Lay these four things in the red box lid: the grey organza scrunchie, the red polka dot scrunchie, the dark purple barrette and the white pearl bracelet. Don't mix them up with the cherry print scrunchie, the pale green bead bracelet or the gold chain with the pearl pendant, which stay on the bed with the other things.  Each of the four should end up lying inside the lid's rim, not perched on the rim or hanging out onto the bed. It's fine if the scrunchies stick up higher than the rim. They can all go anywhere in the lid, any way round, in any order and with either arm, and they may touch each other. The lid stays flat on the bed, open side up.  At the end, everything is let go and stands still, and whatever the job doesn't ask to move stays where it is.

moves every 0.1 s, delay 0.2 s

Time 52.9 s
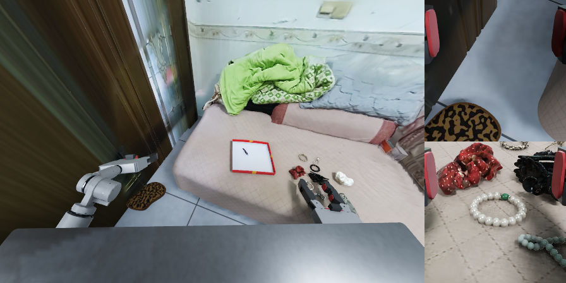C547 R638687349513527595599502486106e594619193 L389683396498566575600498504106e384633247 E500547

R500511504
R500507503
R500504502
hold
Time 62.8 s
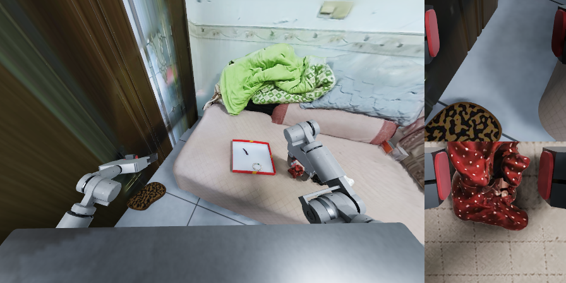C546 R631693376535593515538501407094e598611294 L389683396498566575600498504106e384633247 E500547

R502501501500500500483
R501502500500500500483
R501503500500500500483
R501504500500500500483
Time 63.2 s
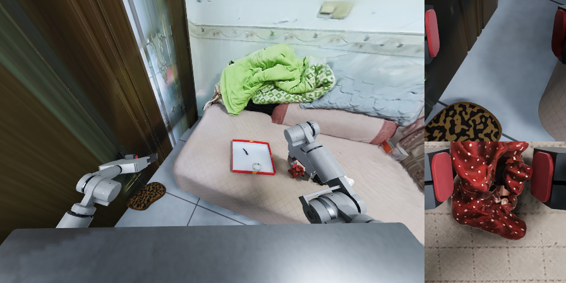C546 R633694377535592515538500407060e598611294 L389683396498566575600498504106e384633247 E500547

R500502500500500500483
R500501500500500500483
R500500500500500500483
R500500500500500500484
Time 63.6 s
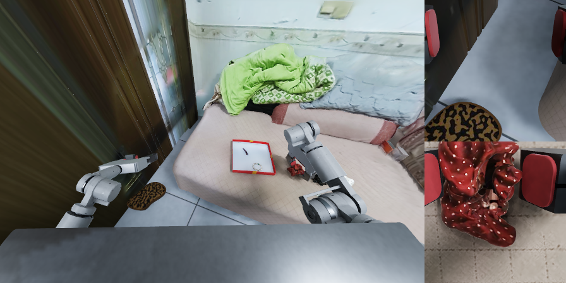C546 R633694377535592515538500407037e598611294 L389683396498566575600498504106e384633247 E500547

R500501500500500500484
R500501500500500500491
R500500500500500500491
R500492500500500500491
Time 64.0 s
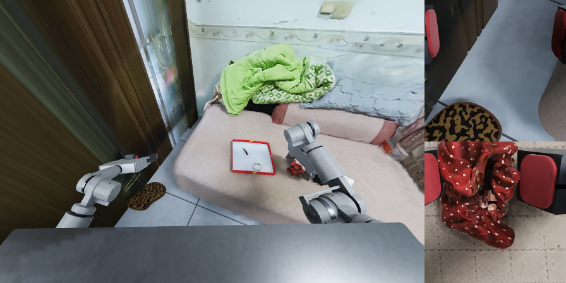C546 R633694377535592515538501407034e598611294 L389683396498566575600498504106e384633247 E500547

R500484500
R493474505501493499490
R486464513502487499490
R470470525502482498490
R455479535503480498490
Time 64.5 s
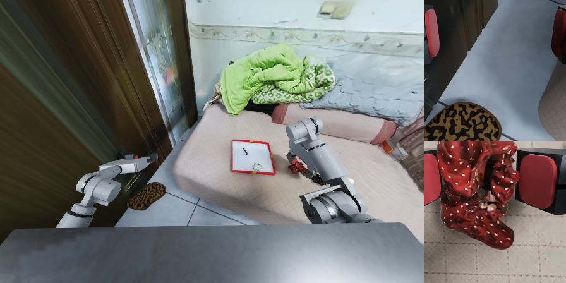C546 R632687378535592518544501410033e598610295 L389683396498566575600498504106e384633247 E500547

R448488541503478498490
R446493543503476498490
R447495544504475498490e497494505
R446495543504474498490e499493506
